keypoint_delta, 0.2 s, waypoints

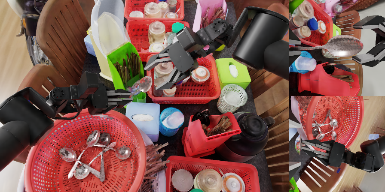R 28 528 348, -77 59 -26, -47 -24 85, 59. L -55 623 333, 87 42 26, 22 13 -97, 12. Camera 880, 0 88 48, 100 0 0

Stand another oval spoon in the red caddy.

R489518498498497494493491500 L500500500498498512503502488
